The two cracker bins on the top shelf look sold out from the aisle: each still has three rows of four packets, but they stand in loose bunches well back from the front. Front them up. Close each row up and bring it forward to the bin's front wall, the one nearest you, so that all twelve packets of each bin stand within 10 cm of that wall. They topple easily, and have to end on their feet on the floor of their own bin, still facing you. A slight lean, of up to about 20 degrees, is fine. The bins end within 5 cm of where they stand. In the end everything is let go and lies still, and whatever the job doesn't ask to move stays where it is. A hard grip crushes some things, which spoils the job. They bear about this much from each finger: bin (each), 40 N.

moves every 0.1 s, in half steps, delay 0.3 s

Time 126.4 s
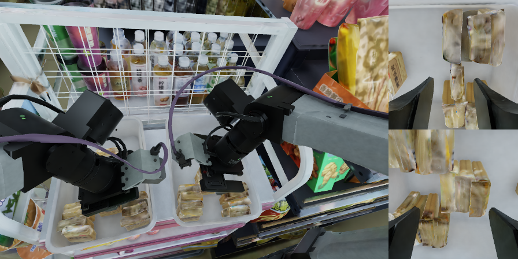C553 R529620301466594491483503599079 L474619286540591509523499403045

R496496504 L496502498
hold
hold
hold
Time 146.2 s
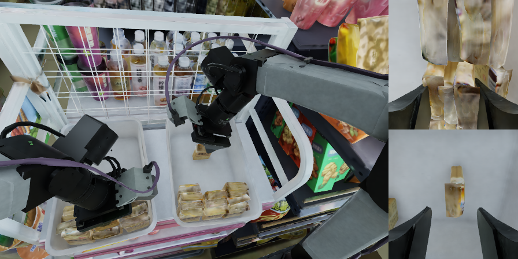C553 R524619325464593494483500599052 L470630281537593505525495403042

L498500500500500500489
L498498500500500500489
hold
hold
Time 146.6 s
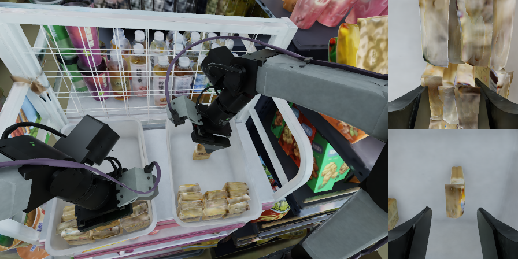C553 R524618325463593494483500599052 L470630281537593505524496403042

hold
L500500500500500500489
L500500498500500500489
L500500498500500500489
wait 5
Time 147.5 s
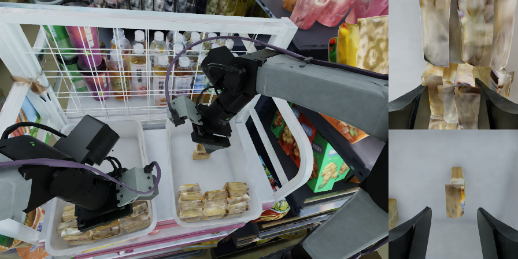C553 R524618325463593494483500599052 L470630281537593505525496403044

hold
hold
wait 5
L500498500500500500489
L500498500500500500490
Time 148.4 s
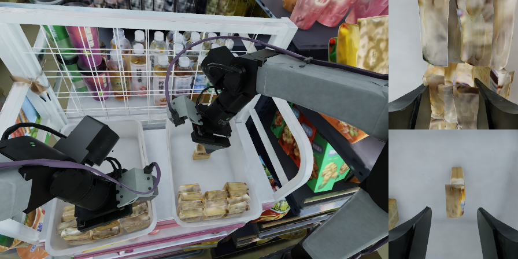C553 R524618325463593494483500599052 L470630281537593505525496403042

L500498500500500500488
L500498500500500500488
L500498500500500500490
L500498502500500500490
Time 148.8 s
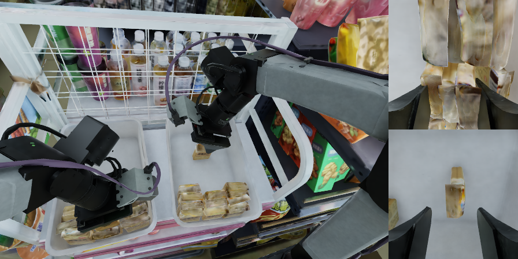C553 R524618325463593494483500599052 L470630281537593505525496403044

L500498502500500500490
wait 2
L502498502500500498488
L502498502500500498490
L502498502500500498490
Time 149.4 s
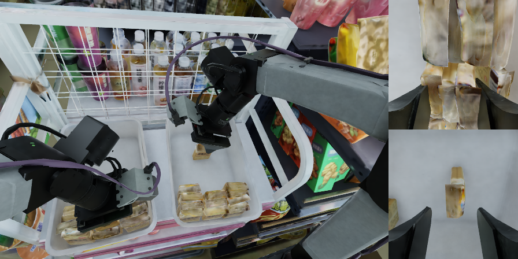C553 R524618325463593494483500599052 L470630281537593505525496403044

L502498502500500498490
L502498502
L504498502
L504498502
L504498502
R495520513502502502500 L500502504
R491540525504504504500 L501508506498500500490
R494564519 L501512506
R501580508500502500500 L499514506
R504574498498502498500 L499516506
R506562495496502498500 L498516504
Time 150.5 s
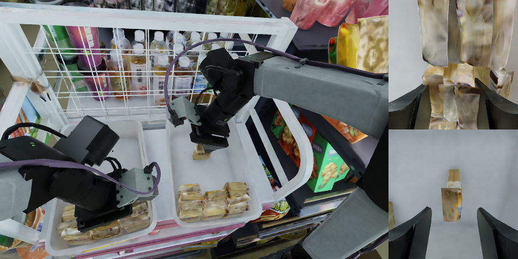C553 R523622326463593494483499599052 L470630281537593505524496403042

R502538500 L498514504
R500518502 L498514504
R500506502 L498514504
R502504500 L498514504
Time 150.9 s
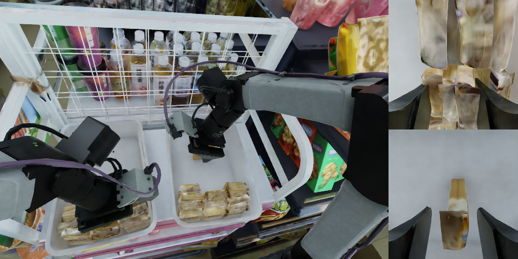C553 R524632325465593492483503599052 L470631281536593504524495403043

R504504498 L496514502
R504504496 L496514502
R504504496 L496512502
R502502496 L496508500
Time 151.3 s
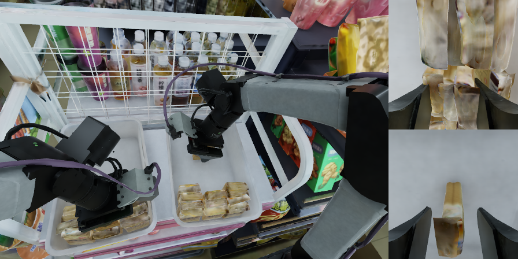C553 R524634326464593493483501599052 L470631281537593504524495403042

L496508498
L496508498
L496508498
L496506496
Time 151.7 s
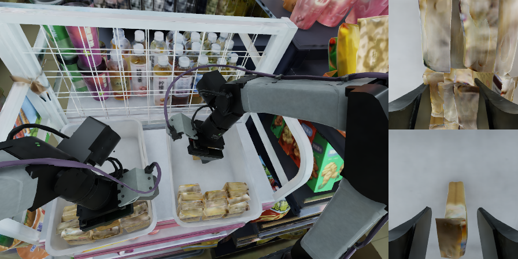C553 R524635325464593492484502599052 L471632281537593504525495403042

L496506496
L495506494
L495506494
L495506494
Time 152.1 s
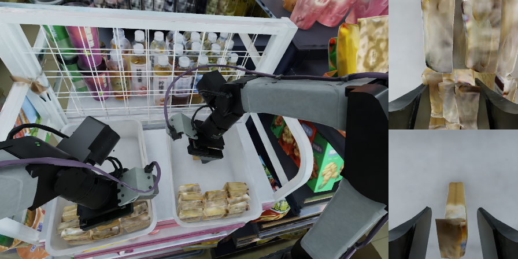C553 R524635325464593492484502599052 L471632282538593505524495403043

L495504494
L495504494496498504488
L495504494496498504489
L495504494496498504490
L496504496498498504488
L496502496498500504489
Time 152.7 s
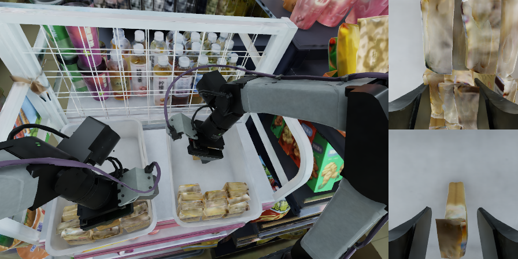C553 R524635325464593492484502599052 L471632282538592504524495403043

L496502496498500504488
L496502496498500502490
L496502498498500502488
L498502496498500502488
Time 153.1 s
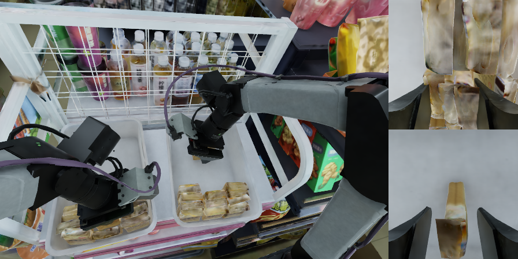C553 R524635325464593492484502599052 L471632282538592504524495403043

L498500496498500502489
hold
L498500498498500502487
L498500498500500502488
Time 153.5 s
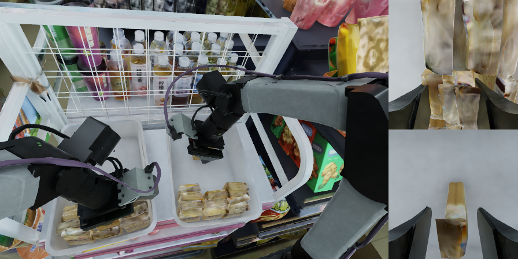C553 R524635325464593492484502599052 L471632282537593504524495403044

L498500498500500502489
L498500498500500502487
L498500498500500502489
L500498498500500500489
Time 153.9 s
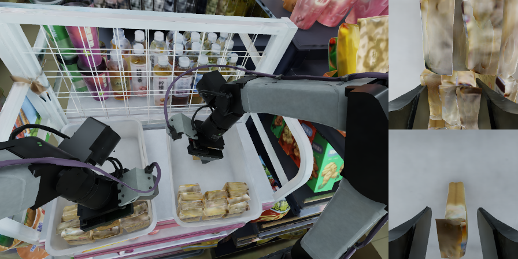C553 R524635325464593492484502599052 L471633282537593504524494403044

L500498498500500500488
L500498500500500500489
L500498500500500500488
L500498500500500500488
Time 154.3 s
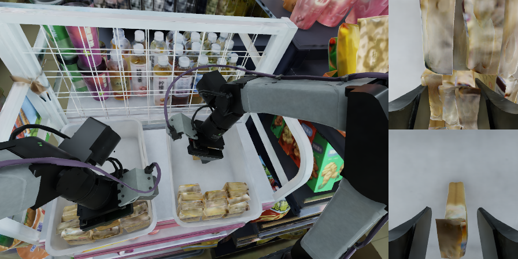C553 R524635325464593492484502599052 L470633282537593504525494403043

hold
hold
R500498500500500500460 L497500494496500502514
R500498500500500500460 L492504485492500503514
R500496500500500500470 L492478485492500503509
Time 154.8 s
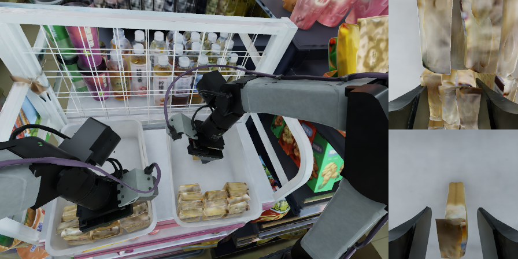C553 R524635325464593492484502599052 L470633281536593503525494403043

R500496500500500500491 L494450485494500503500
R508496485494500497492 L497424488
R519496470487500491492 L499402492
R519456472487500491493 L508388503503502494500
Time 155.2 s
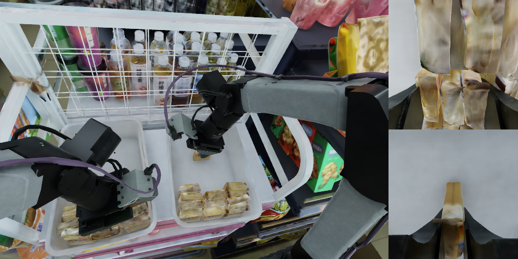C553 R524635325464593492484502599015 L469633280535594502525493403055

R517416472489500493490 L515382508509502489500
R505376491496500496490 L514388502510502483532
R495354511504502504490 L511396493510504477532
R495372494504504504490 L507382491513502470519
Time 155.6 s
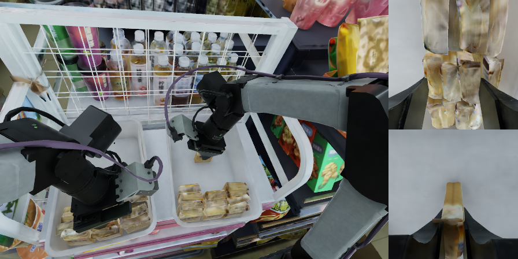C553 R525633323466593489484506599015 L469625280533594499525490404055

R503402468500506502490 L506362501520500464500
R512444422492504497490 L509362509524500465500
R513466396489504495490 L509374509525500467500
R513486374487500495490 L512410501515504474500
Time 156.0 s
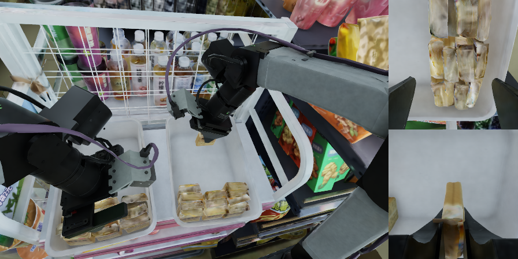C553 R524614326463593494485500599015 L469614281538593502525492404087

R516498368485498494490 L514438497510504481500
R508498403492498497490 L516452496508504485500
R497498434500498502490 L516454498508504485500
R494522464 L516454498508504485500
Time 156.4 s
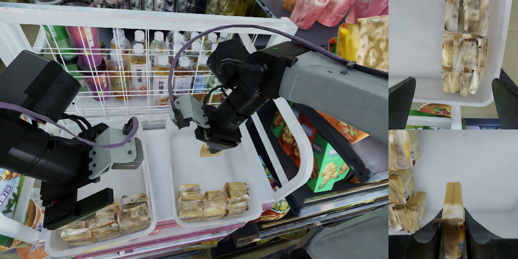C553 R525608311462592493486502599015 L468602283546588510527498404087

R496548484500500500490 L516454498510504485500
R492564501 L512458501511504487500
R487566507 L508468501507502491500
R485568512 L504482504504500496500
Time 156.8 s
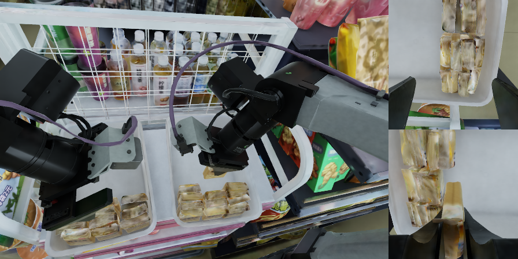C553 R527610299463592489484505599015 L468601282547587510526497403087

R485570512504502502490
R485568508 L498506500
R484564504 L498506500
R491564493500498500490 L498506500
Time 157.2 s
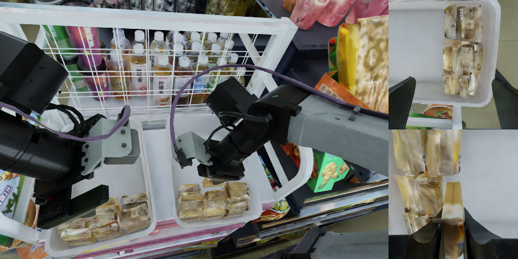C553 R528619298463592489485506599015 L470595283552584513524500403087

R498566482498498496490 L498506500
R499550486 L498506500
R495530494 L498506500
R490516503 L498506500
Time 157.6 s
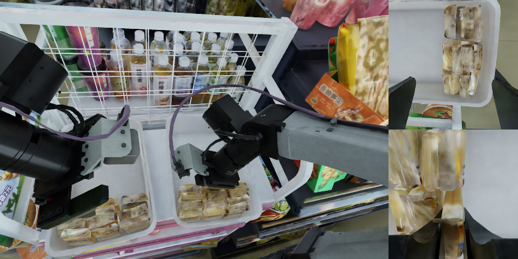C553 R528628297463592489486506599015 L470595283552584513525500403087

R492514503 L498506500
R496514500 L498506500
R496514498 L498506500
R498512498 L498506498
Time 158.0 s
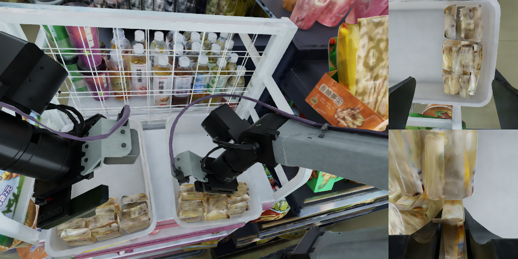C553 R528632295463592489485506599015 L470595283552584513525500403087

R500506500 L498506498
L498506498
L498506498
L498506498
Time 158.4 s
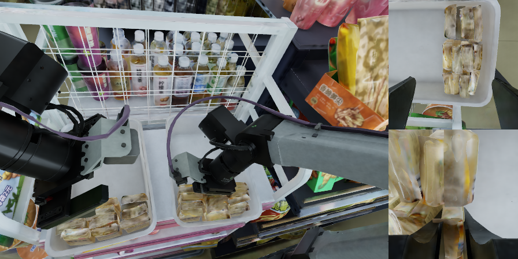C553 R528633295464593488485507599015 L470595283552584513525500403087

L498506498
L498506498
L498504500
hold
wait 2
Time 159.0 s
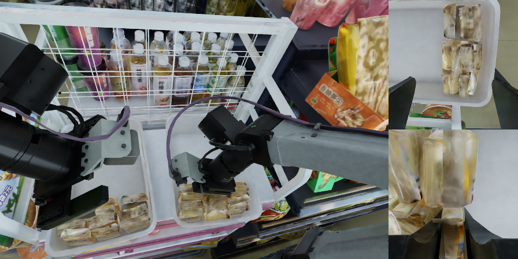C553 R528633295464593488485507599015 L470595282552584513525499403087

R513504487493500495514
R524508475489500489509
R518476480491500491507
R516446480491500493500
R512420483493500495500
